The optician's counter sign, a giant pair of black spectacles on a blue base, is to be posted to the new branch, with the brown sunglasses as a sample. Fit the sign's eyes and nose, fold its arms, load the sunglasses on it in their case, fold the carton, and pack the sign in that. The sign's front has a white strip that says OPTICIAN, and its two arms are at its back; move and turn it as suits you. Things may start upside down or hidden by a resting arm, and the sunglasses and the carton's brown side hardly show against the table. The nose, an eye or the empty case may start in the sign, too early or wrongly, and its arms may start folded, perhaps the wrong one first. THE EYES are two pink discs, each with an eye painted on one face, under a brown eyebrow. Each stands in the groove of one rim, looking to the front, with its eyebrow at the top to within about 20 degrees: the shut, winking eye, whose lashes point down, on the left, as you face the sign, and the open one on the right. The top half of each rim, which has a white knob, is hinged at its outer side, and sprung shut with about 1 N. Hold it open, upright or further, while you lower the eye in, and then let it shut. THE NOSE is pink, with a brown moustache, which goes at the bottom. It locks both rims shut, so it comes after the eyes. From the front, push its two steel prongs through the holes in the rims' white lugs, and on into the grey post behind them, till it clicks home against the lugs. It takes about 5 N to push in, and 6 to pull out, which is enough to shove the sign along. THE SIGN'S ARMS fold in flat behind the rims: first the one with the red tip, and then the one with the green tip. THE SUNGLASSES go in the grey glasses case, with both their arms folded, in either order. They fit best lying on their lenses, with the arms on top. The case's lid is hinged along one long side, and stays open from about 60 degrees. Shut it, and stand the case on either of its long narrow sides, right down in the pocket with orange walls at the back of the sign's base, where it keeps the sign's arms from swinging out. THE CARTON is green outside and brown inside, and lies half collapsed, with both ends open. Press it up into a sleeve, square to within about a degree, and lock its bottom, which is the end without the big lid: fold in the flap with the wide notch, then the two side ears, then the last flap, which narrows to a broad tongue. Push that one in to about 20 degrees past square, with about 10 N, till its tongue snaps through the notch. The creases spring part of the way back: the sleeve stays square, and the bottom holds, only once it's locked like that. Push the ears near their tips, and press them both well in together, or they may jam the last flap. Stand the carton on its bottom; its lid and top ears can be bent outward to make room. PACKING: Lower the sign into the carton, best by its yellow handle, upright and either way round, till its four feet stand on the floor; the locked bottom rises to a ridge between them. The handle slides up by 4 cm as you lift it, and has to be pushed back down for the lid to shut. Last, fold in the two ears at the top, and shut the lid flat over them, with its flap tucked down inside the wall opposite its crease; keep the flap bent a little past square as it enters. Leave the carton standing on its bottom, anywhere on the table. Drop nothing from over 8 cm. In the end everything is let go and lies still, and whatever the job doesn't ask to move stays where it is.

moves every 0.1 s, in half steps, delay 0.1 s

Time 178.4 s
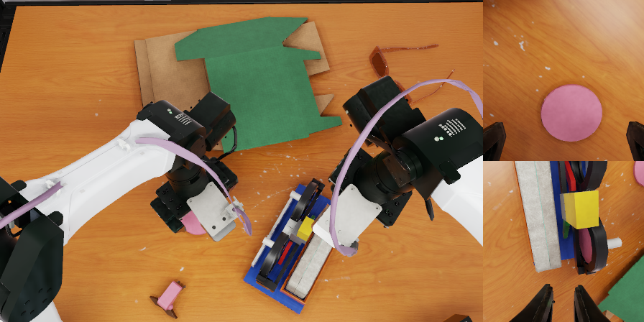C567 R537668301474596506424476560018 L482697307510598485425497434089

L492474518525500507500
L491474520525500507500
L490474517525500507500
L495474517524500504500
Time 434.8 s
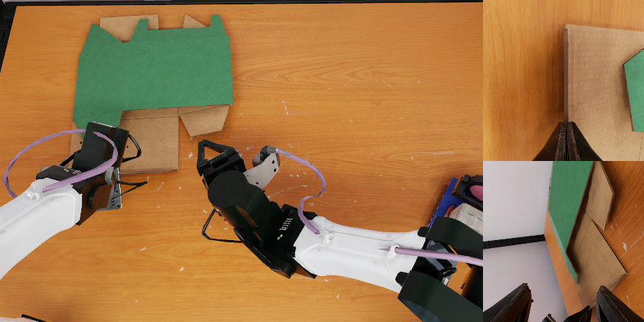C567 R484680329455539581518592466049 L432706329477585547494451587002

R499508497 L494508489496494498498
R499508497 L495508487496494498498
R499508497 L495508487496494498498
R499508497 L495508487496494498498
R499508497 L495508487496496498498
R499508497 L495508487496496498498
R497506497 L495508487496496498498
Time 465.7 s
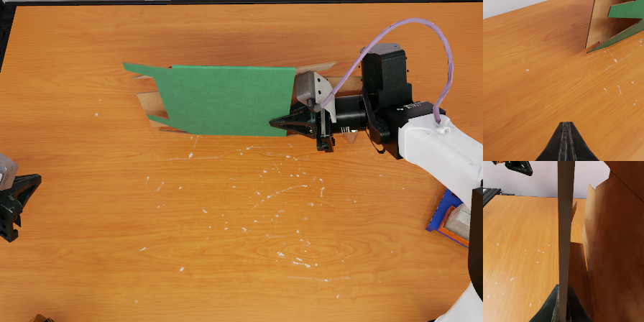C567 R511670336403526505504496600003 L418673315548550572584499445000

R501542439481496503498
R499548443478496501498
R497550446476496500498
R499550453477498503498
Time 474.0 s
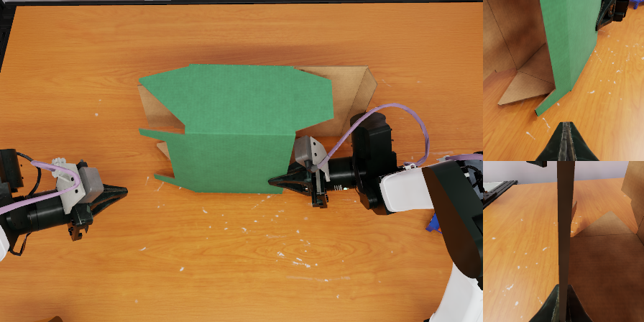C567 R511695321402521500501509600003 L451682312583542537541500409000

R502512495493500497498
R502512495493502497498
R502512495493502497498
R502512495495502498498
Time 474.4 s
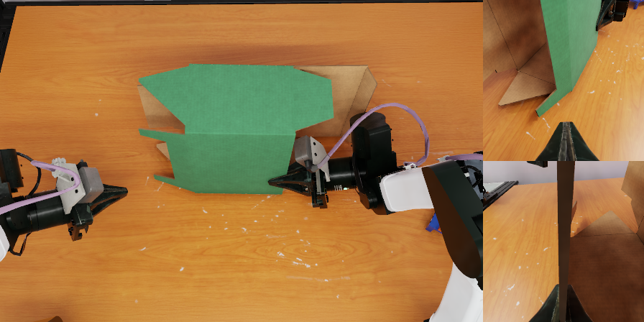C567 R511695321402521499501509600003 L451682312583542537541500409000

R502512495495502498498
R504514495495502498498
R502514495493502497498
R503512493495502496498
R503510493497502497498
R501508492502502496498
R501504492505502498498
R502500490510502498498
R500498489513502499498
R500496489513502499498
R500494491514502498498
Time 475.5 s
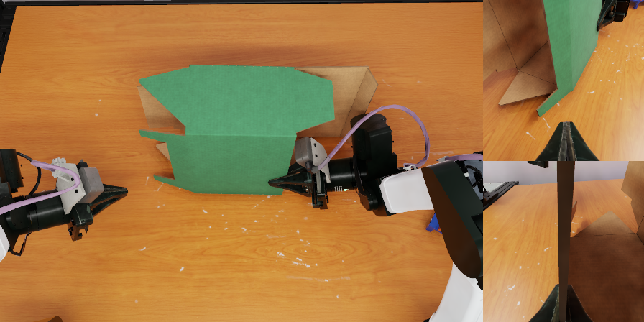C567 R511695320402521499501509600003 L451682312583542537541500409000

R499494493512502497498
R499494493510502498498
R500496496510502498498
R500494496510502498498
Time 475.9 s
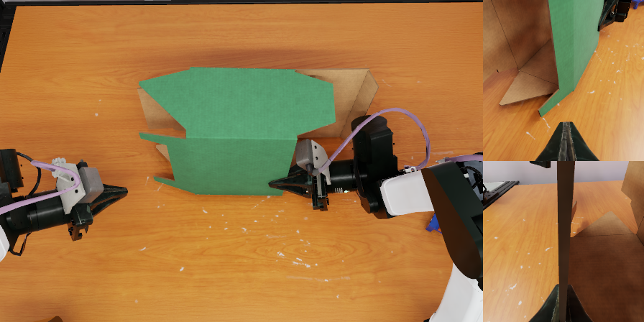C567 R511695320402520499501507600003 L451682312583542537541500409000

R500494496510502498498
R500494496510502498498
R500496496510502498498
R500494496510502498498
R499494497510502498498
R499496502510502498498
R499496502510502498498
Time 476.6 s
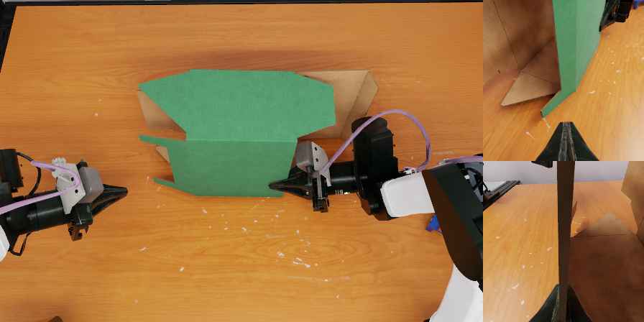C567 R511695319402521499501507600003 L451682312583542537541500409000

R499496502510502498498
R499494502510502498498
R499494502510502498498 L514508504
R499494502510502498498 L528514506
R498494504510502498498 L552526512496498500500
R498494504510502498498 L564542513491494500500
R498494504509502500498 L546538516492488503500
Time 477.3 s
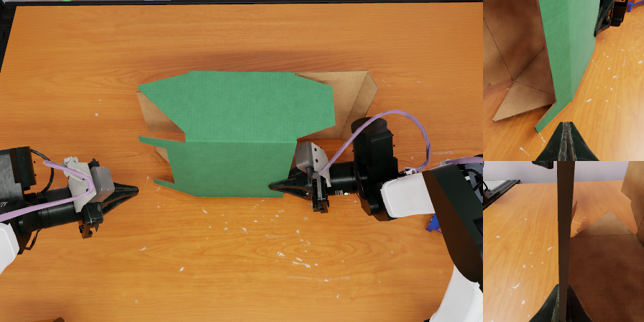C567 R511695319402521499501506600003 L458683312585541533536501407000

R498494504509502500498 L536534527494484504500
R500494504509502500498 L527530532494480504500
R498494504507502499498 L529532528493482506500
R498494504507502499498 L522530520493484506500
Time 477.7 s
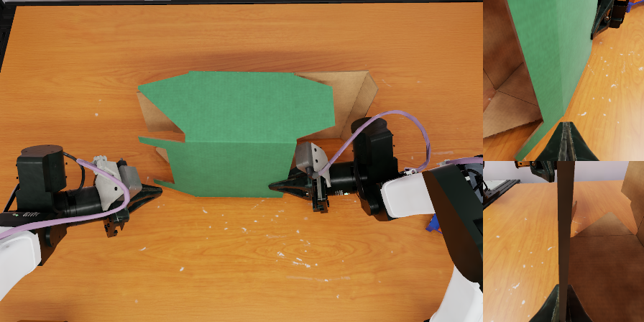C567 R511695319402521499501506600003 L466686313585542532536498407000

R500494504509502500498 L514522524498484505500
R498494504509502500498 L507520523498484505500
R498494504507502499498 L510520517498486505500
R500494504509502500498 L509520515498486505500
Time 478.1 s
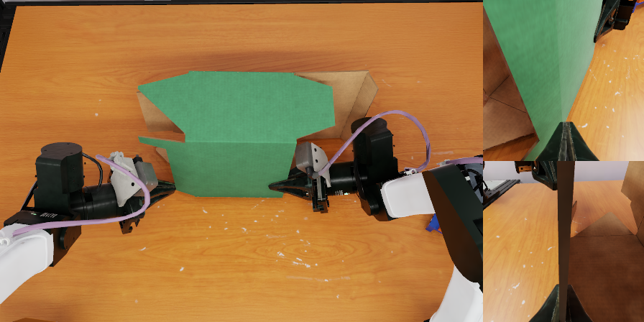C567 R511695319402521499501506600003 L471688315584543532537497407000

R500494504507502499498 L504518515500488504500
R498494504507502499498 L504516515500488504500
R498494504507502499498 L502516514498488504500
R498494504509502500498 L505514513500488504500
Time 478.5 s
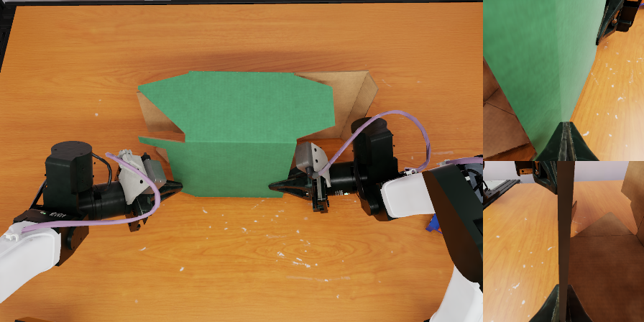C567 R511695319402521499501506600003 L473688316584543533538496407000

R500494504509502500498 L499514513500488504500
R500494504509502500498 L494512513500488504500
R498494504507502499498 L491512511500488504500
R498494504507502499498 L490512509500490504500
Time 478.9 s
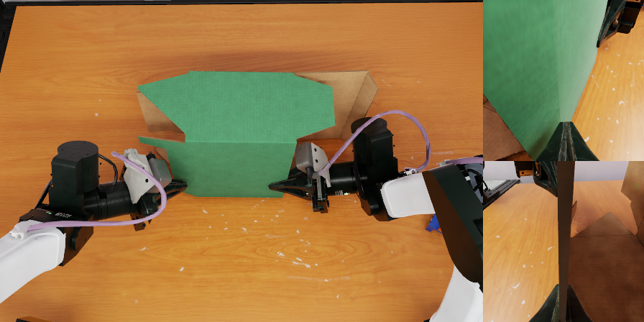C567 R511695319402521499501506600003 L475689317584543533538496408000

R498494504507502499498 L490512509500490504500
R500494504507502499498 L490512507500490504500
R500494504509502500498 L490512507500490504500
R500496504507502499498 L490512507500490504500
R500494504507502499498 L490512507500490504500
R500494504507502499498 L490512507500492504500
R500494504507502499498 L491512505500492504500
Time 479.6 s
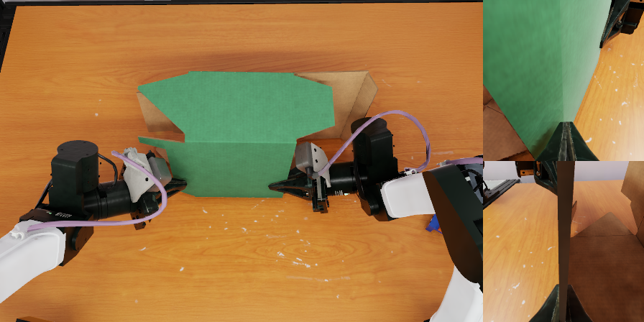C567 R511695319402521499501506600003 L475689318583543534540497408000

R500494504509502500498 L493514501498494504500
R500494504509502500498 L493512501498494504500
R500494504507502499498 L493512501498494504500
R499494506507502499498 L493512501498494504500
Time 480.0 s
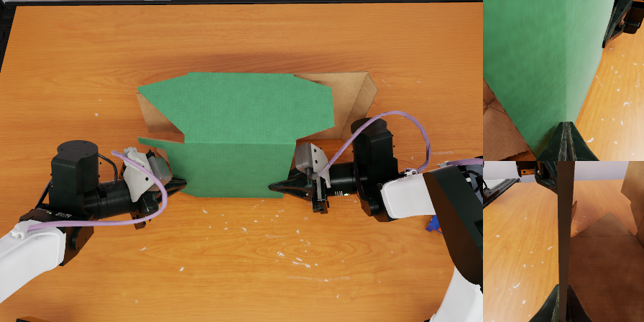C567 R511695318402522500501506600003 L475689318583543535540497408000

R499494506506502501498 L493512501498494504500
R499494506506502501498 L493512501498494504500
R499494506506502501498 L493512501498494504500
R499494506508502501498 L494512499
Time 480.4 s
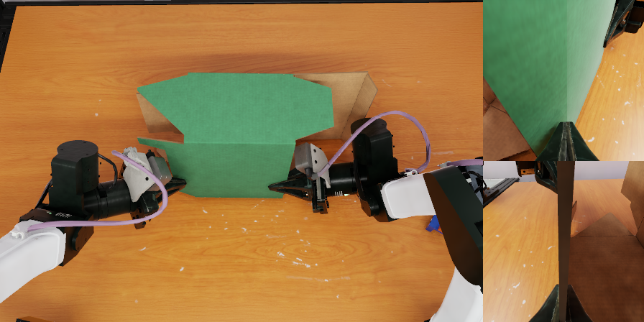C567 R511696318402522500501506600003 L475689318583543535540497409000

R499494506506502501498 L496508500
R499494506506502501498 L497504501
R499494506506502501498
R499494506506502501498
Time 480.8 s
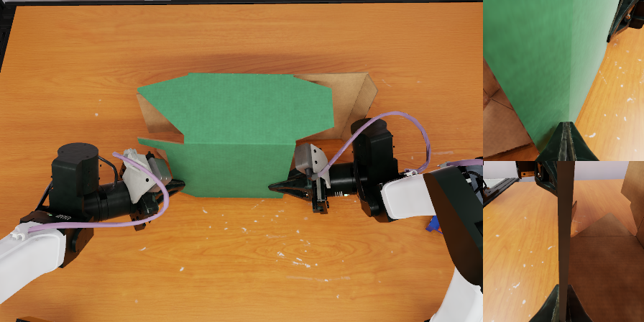C567 R511696318402522500501505600003 L474690318582545537542497409000

R499494506506502501498
R499494506506502501498 L496500505500506500500
R499494506506502501498 L494500508500512500500
R499494506506502501498 L496500518498522499500
R499494506 L502490525502530496500
R499494506 L511484525504538495500
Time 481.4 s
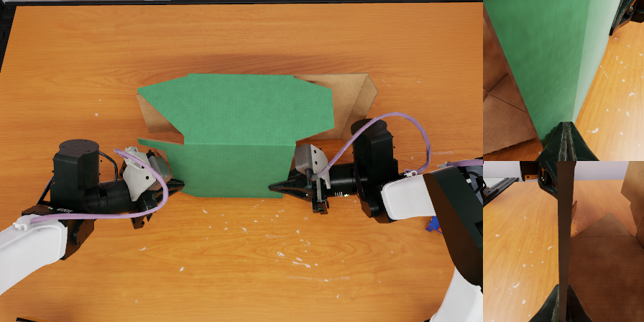C567 R511696318402522500501505600003 L473693319582547534541495409000

R499494502 L514482522506540496500
R499494497503496503498 L521480516509540495500
R499494493503494503498 L526478516510540493500
R498494490502492505498 L525478509510536493500
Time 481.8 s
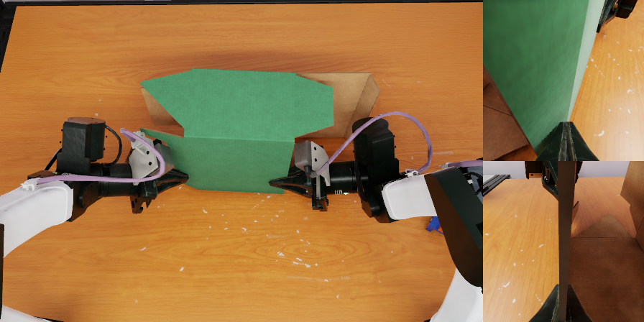C567 R512696320403524505506503600003 L475694322586547519526491404000

R495494487500490504498 L524478504508532492500
R494494484500488504498 L517476501508522492500
R493494482500488504498 L513476499508516492500
R493494482500488504498 L511476500508512492500
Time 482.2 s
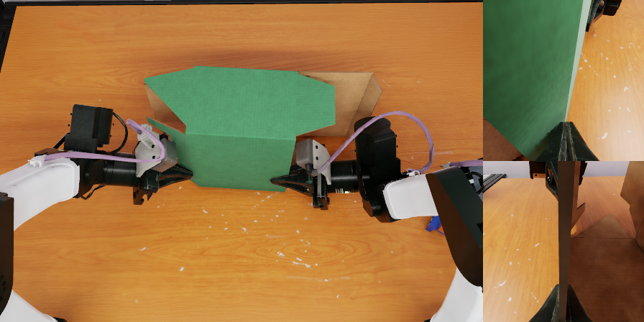C567 R512696322403524507507503600003 L477694324588547509514492401000

R493494482500488504498 L511476500508510492500
R493494482500488504498 L492470508506504492500
R493494482500488504498 L475462513505498493500
R493494482500488504498 L449452521505490493500
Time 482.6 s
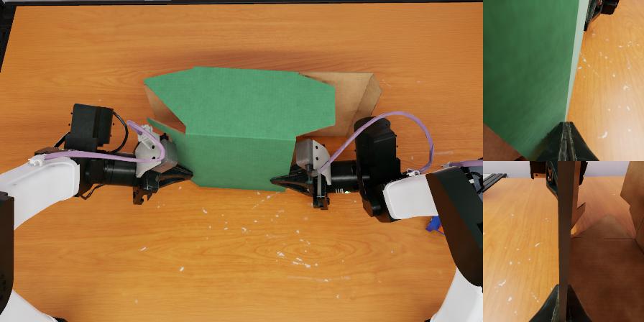C567 R512696321403524506507503600003 L477694324588547508513493401000

R492494483500488504498 L429444528507484494500
R493494486498490504498 L424436528510484493500
R494494489498492504498 L433430503511484494500
R498494495498496504498 L443432475511486494500
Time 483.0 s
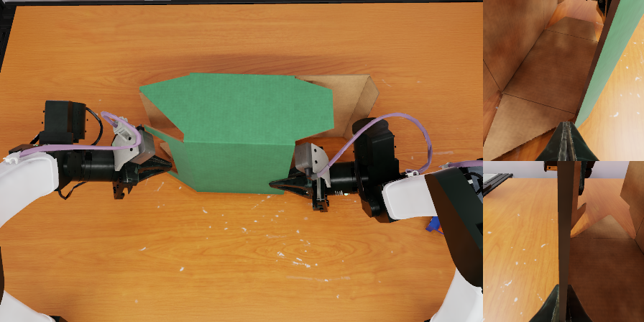C567 R512696319403523503503501600003 L466691328586548518524492403000

R498494499 L453438442507486494500
R500494500 L463452427502486495500
R500494500 L476468437499492493500
R499494502 L481476444498494495500
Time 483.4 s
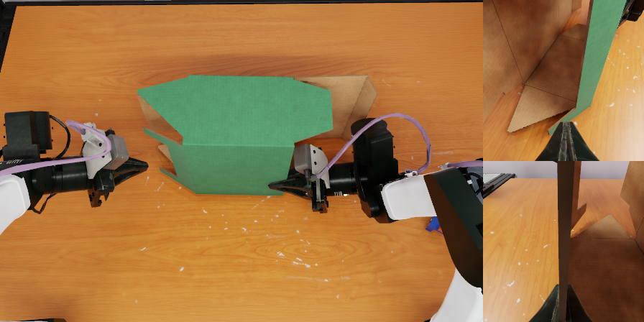C567 R511696319403523502503501600003 L458684323584547529534498406000

R499494502 L484480451496494494500
R499494502 L485482450496494494500
R499494502 L487478455499496493500
R499494502 L491482461499496493500
